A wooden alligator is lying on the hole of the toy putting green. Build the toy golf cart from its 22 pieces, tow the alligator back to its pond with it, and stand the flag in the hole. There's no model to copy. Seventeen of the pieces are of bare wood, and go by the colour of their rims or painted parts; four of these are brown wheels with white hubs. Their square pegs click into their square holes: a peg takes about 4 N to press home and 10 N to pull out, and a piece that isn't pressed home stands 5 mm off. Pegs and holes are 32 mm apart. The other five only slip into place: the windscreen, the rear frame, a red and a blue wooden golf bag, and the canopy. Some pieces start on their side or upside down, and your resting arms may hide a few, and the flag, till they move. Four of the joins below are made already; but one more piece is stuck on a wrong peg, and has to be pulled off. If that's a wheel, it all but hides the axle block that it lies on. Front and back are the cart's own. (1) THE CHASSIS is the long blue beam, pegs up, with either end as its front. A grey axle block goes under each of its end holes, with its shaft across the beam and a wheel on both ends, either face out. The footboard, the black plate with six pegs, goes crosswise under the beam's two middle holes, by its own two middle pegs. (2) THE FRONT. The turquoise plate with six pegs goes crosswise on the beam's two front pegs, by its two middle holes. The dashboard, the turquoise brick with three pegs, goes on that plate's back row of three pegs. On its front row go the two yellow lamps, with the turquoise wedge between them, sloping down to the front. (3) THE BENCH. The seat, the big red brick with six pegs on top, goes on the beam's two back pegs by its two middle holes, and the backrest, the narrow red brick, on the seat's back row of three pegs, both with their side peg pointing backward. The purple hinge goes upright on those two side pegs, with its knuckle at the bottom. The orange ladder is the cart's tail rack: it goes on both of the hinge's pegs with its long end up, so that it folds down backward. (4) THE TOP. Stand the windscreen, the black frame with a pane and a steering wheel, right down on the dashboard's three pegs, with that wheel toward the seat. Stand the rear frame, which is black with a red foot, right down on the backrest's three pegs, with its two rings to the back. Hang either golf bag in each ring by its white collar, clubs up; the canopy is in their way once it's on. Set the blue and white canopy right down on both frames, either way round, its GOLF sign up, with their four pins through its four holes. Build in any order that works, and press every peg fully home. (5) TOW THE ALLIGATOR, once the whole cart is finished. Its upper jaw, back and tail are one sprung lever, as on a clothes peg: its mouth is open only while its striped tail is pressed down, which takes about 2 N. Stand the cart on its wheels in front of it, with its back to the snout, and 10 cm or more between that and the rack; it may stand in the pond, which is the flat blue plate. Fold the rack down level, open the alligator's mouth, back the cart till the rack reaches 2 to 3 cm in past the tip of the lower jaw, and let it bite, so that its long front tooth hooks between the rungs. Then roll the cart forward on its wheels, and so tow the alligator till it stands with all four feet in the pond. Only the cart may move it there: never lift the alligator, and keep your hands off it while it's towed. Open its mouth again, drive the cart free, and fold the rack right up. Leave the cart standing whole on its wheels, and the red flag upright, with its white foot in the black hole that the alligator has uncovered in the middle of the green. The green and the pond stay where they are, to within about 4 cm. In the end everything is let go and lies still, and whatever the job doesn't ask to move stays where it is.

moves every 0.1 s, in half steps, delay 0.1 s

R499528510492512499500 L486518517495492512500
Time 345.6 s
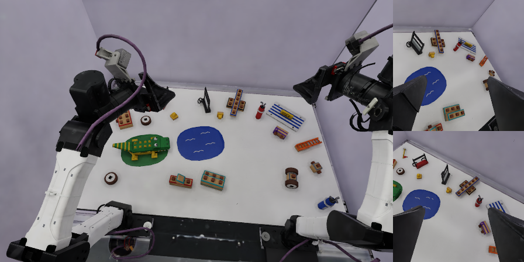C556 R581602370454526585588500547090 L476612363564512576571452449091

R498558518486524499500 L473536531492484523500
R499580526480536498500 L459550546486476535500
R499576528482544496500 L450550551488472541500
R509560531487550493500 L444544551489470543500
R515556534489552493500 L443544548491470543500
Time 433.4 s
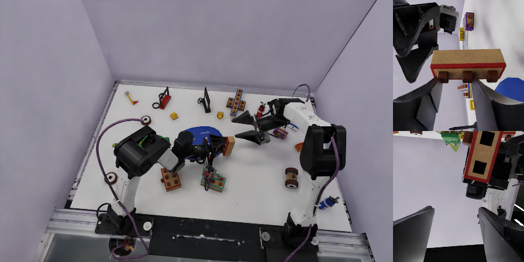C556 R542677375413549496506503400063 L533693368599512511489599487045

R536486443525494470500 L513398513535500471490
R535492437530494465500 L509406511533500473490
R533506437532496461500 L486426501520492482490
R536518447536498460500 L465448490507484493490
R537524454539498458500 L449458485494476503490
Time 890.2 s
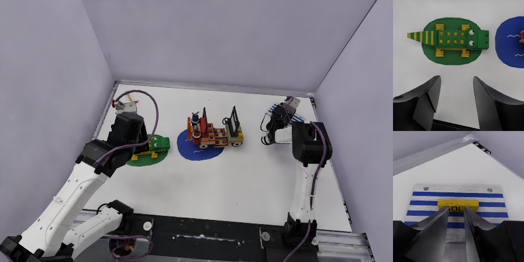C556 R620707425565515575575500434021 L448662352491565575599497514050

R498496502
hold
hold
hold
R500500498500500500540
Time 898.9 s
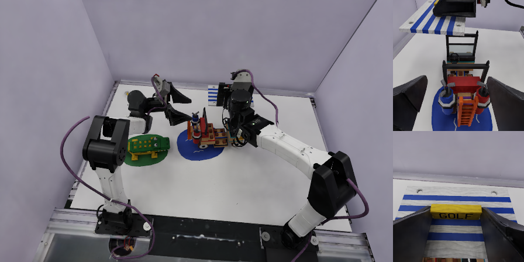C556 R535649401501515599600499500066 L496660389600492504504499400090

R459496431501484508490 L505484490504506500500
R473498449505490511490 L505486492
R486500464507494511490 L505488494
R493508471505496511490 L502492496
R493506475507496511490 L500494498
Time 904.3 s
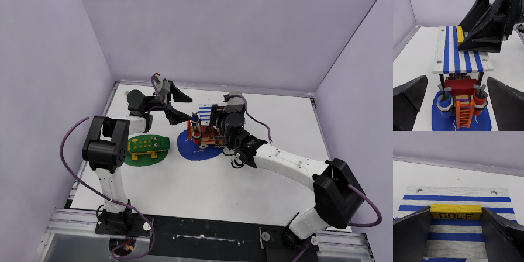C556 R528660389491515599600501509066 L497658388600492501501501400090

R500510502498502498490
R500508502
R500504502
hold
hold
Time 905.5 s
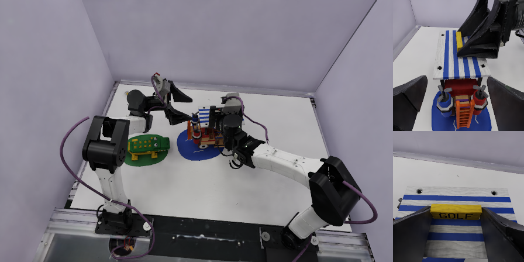C556 R527663389492516598600499508066 L497658388600492501501501400090

R500510502
R500508502
R500510502
R500508502
R500508502
R500508502
R500508502
R500508502
R500508502
R500508502
R502508500
R502508498
R504508498
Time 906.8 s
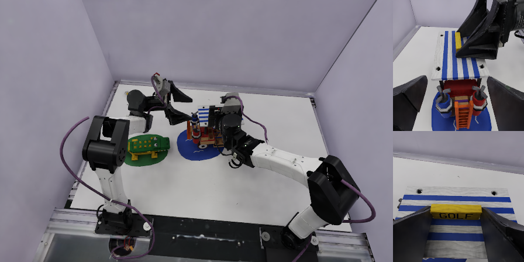C556 R527663390492516598600500508066 L497658388600492501501501400090

R504506498
R504506498
R502506498
R500506498
R498504498500498498523
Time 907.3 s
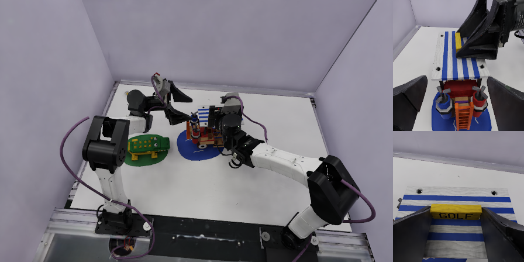C556 R527663390492516598600500508066 L497658388600492501501501400090

R496500500500498498523
R498500500500498498521
R498490502
R499470490
R500450478
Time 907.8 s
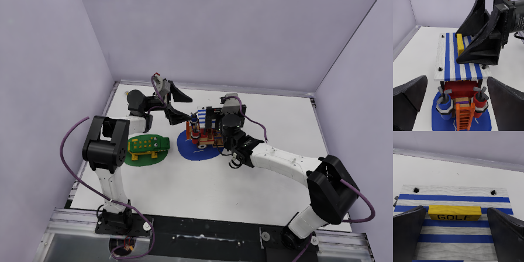C556 R527664390492518598600499508087 L497658388600492501501501400090

R501414452
R503378428
R501390410507500507500
R504416406509502511500
R512462409507504511500
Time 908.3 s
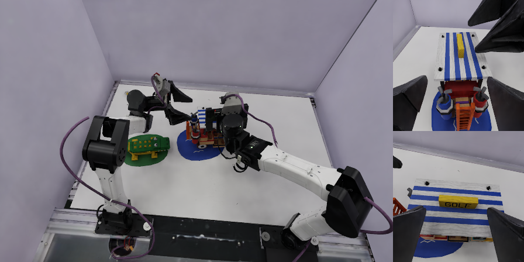C556 R526652378490520598599496511087 L497658388600492501501501400090

R522516424499506508500
R533550435497506508500
R540554446499506512500
R530528463503506514500
R526518479506504519500
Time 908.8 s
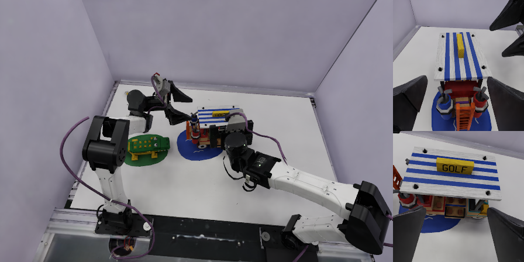C556 R532665365492527596599492511087 L497658388600492501501501400090

R525520493508504521500
R535542494506502521500
R524524499508500521500
R521514514511500525500
R515510526513498528500
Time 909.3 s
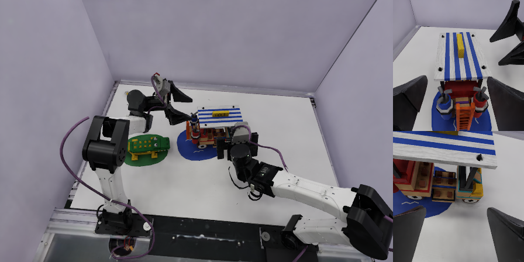C556 R539677363494532595599490509087 L497658388600492501501501400090

R521520530513496528500
R513514528512496523500
R503508530512494521500
R494496534514492520500
R496494534514492518500
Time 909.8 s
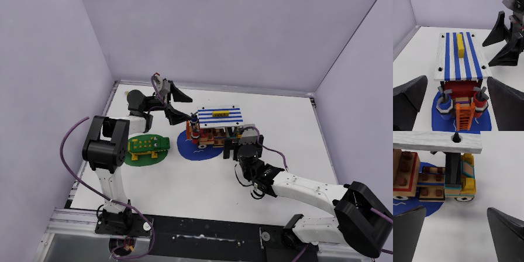C556 R545686367494533594600496507087 L497658388600492501501501400090

R499494532514494516500
R495488528515494514500
R494482523515494514500
R494480519515494512500
R496480518515494512500
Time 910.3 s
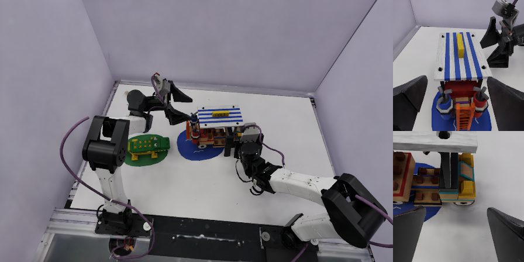C556 R547689371494533594600498507087 L497658388600492501501501400090

R496484518515494510500
R498486518513494509500
R494482515513494509500
R493476511515496510500
R489472509515496510500
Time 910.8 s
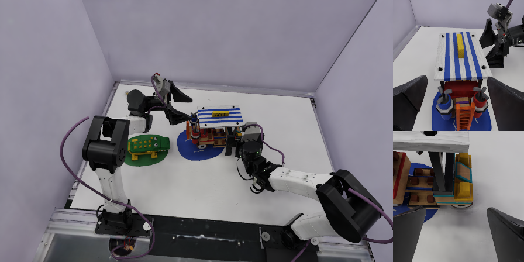C556 R548692373493533594600499508087 L497658388600492501501501400090

R489472507515496510500
R491472505513496509500
R491472505513496509500
R491474505513496507500
R493472507513498507500
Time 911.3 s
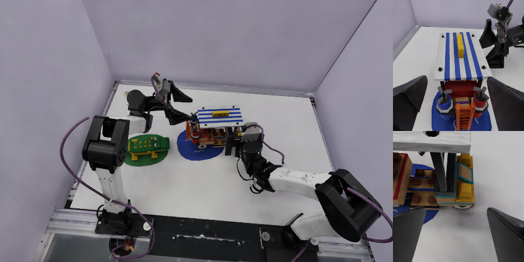C556 R548691373491532594600500509087 L497658388600492501501501400090

R495474508511498507500
R495480506508500505500
R498486502
R500492500
R502496500
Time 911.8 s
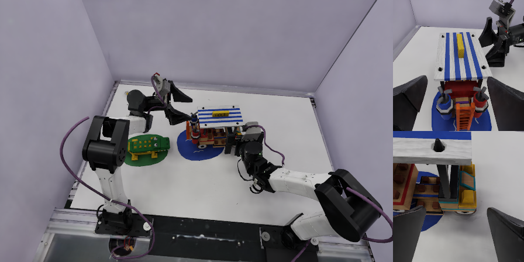C556 R547689374489527596599502510087 L497658388600492501501501400090

R502496500
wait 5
R502514518
R500524534
R497530544
R490522541
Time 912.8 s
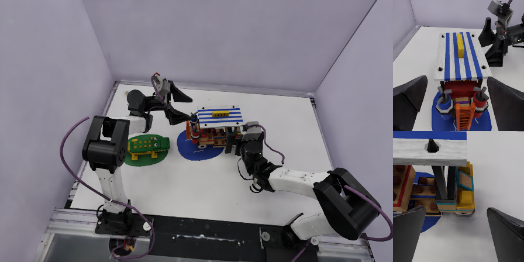C556 R549692376492529595600501508087 L497658388600492501501501400090

R482510534506494505500
R479504530508494505500
R481508526508494505500
R483510524506494505500
R483506524506494505500
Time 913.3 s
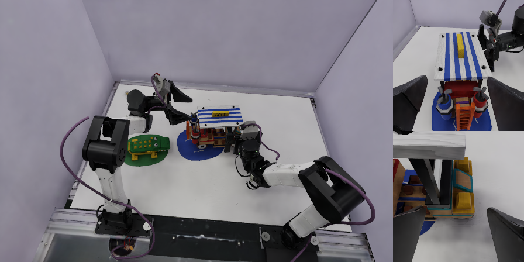C556 R548696380492529595600501508087 L497658388600492501501501400090

R484506522506494505500
R484508522506496505500
R484506520506496505500
R484500518506496503500
R486494517506496503500
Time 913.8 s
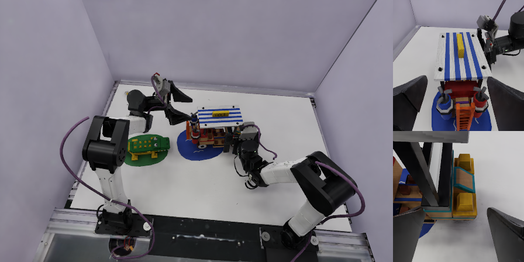C556 R548699381492529595600501508087 L497658388600492501501501400090

R486492515504496502500
R486494515504496502500
R489496513502496502500
R489500511
R493502505
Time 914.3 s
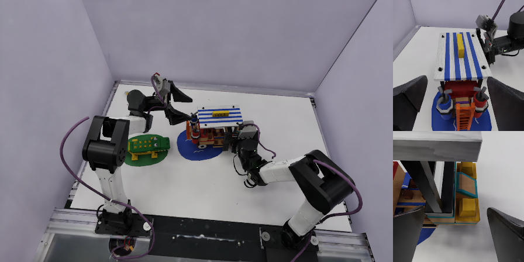C556 R547698383491527596600502509087 L497658388600492501501501400090

R496502502
hold
hold
hold
hold
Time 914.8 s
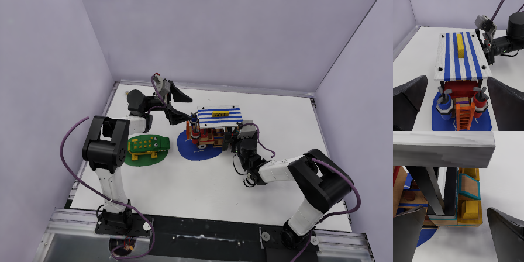C556 R546698383490527596599502510087 L497658388600492501501501400090

R500500500500500500460
R502500500500500500460
R500500500500500500460
R500500500500500502460
R500500500500500502460
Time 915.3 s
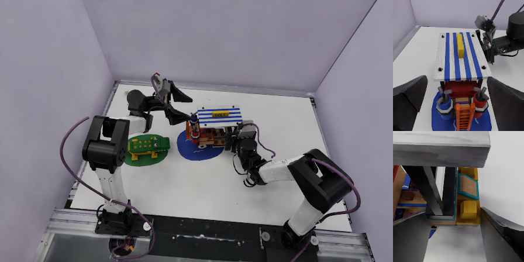C556 R546698383490527596600502510063 L497658388600492501501501400090

R500500500500500502460
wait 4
R508500503500498500490
R515500508500494500490
R527502513500490498490
R531502515500488498490
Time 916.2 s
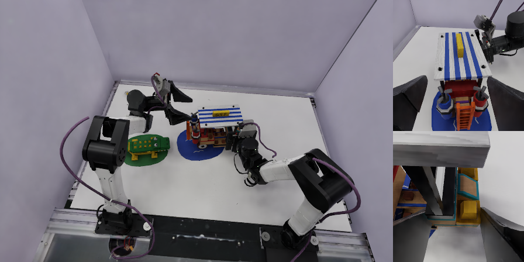C556 R548698385487527595599502513063 L497658388600492501501501400090

R527502511500490498490
R526502505
R520502500
R521502496
R521502496
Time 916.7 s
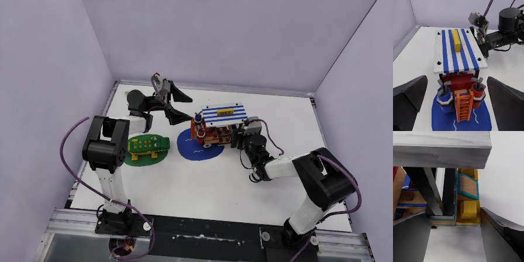C556 R552698387483528595599502517063 L497658388600492501501501400090

R523502494
R523502494
R521504492
R517502492
R511502491
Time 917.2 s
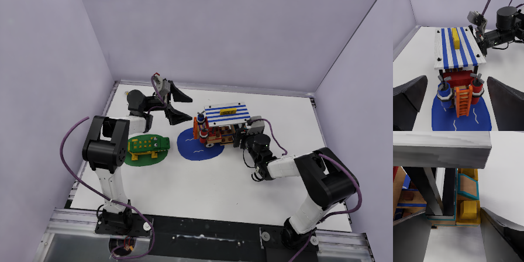C556 R555698388482527595598502518063 L497658388600492501501501400090

R509504489
R509502489
R509502489
R507502491
R505502490
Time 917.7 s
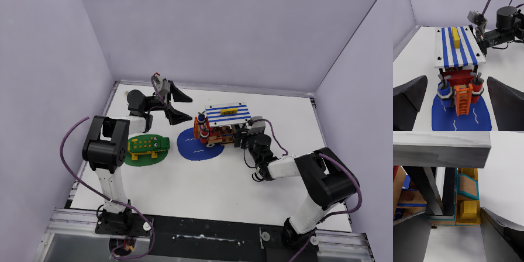C556 R556698388483527595598502517063 L497658388600492501501501400090

R501502492
R501502494
R500502496
R498504498
R496502498
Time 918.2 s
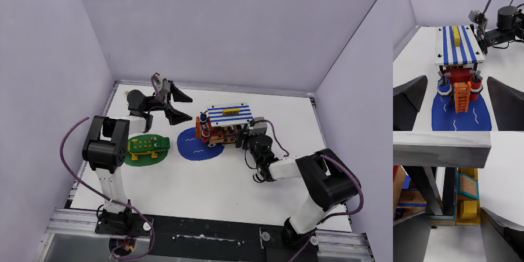C556 R557698387485527595599502515063 L497658388600492501501501400090

R496502500
R496502500
R496502500
R496502500
R496502500
R496502500
R496502500
L504502500493486507460
L508504503486474515460
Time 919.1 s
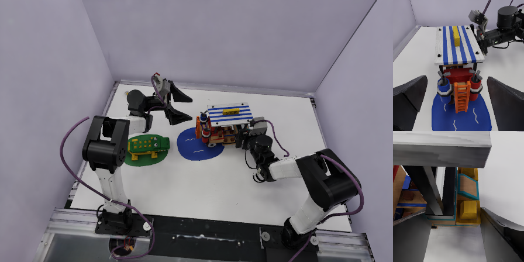C556 R557698387485527595599502515063 L497658389600492502502501400079

L512506501480462520460
L512512501475458526460
L509538507469454529460
L507560511463452530469
L503562510462452532489
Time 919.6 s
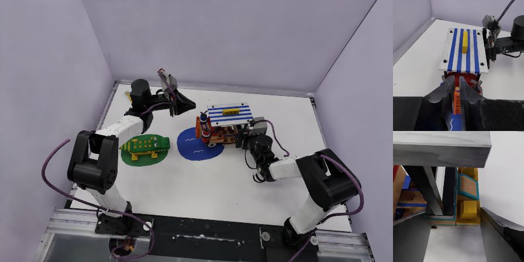C556 R557698387485527595599502515063 L501655388597504525525493403001

L501550506465452530500
L500534504469452531500
L499520506473454529500
L501510508477454528500
L499506508479454528500
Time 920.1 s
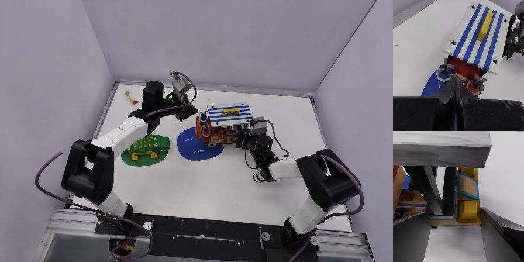C556 R557698387485527595599502515063 L503662389584528547553483417000

L497506508477452526500
L497504506475452526500
L495502506475450524500
L495506506475450524500
L497516508473450523500
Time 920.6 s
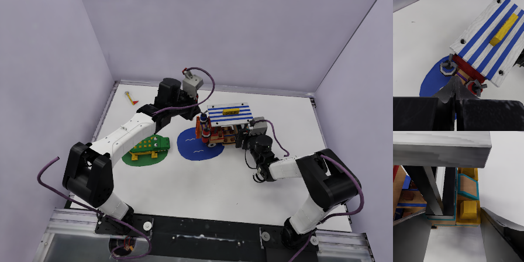C556 R557698387485527595599502515063 L505661389565545561573486433000

L497530508469448525500
L495536508467448525500
L494534503467448525500
L494530501469448525500
L494528499471448525500
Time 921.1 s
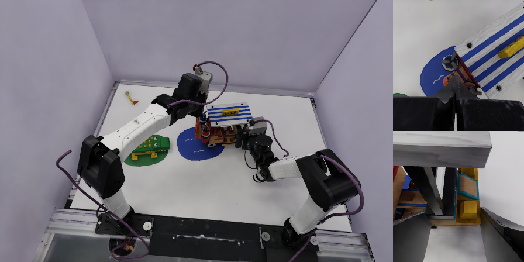C556 R557698387485527595599502515063 L508662390540562568589490456000

L492530495471448527500
L491532493469448527500
L485530490476460522500
L479528488482472514500
L473526485489484509500
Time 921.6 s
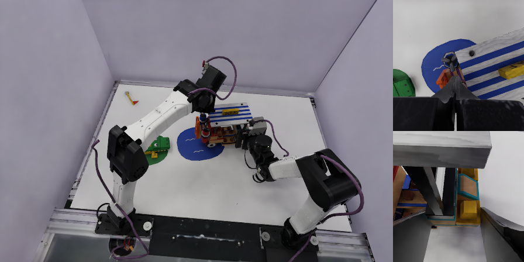C556 R557698387485527595599502515063 L510664390512575565598500482000

L483514492494490503500
L492510497496492502500
L496508498498494500500
L498508500
L500506502
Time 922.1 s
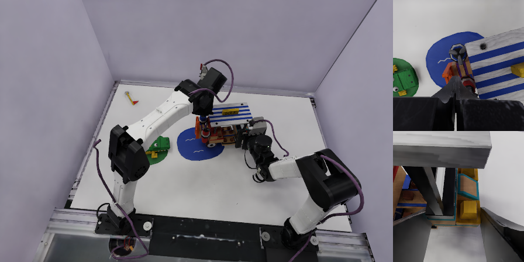C556 R557698387485527595599502516063 L508665389508577563599501486000

L502504502
L502506502
L502504502
L502504502
L502504502
L502504502
L502504502
hold
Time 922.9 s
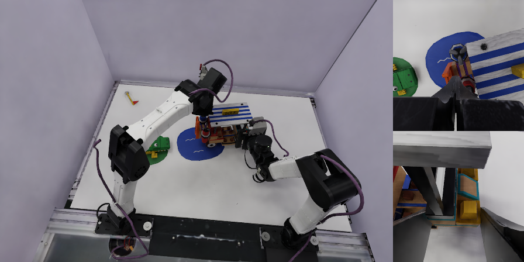C556 R557698387485527595599502516063 L508665389508577563599501486000

hold
hold
hold
hold
hold
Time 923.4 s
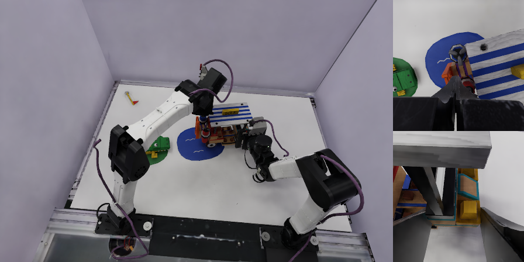C556 R557698387485527595599502516063 L508665389508577564599501486000

hold
L498520500
L498536498
L498548498
L502538500
L500506504507500493500
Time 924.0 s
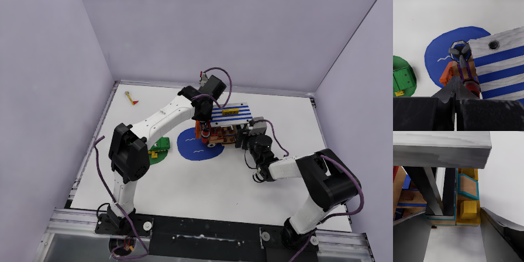C556 R557698387484527595599502516063 L507676389505579561599504487000

L494488501507500493500
L462484496517502492500
R504500500 L437490491529502491500
L419504489539502492500
R504500500 L428510497543504490500
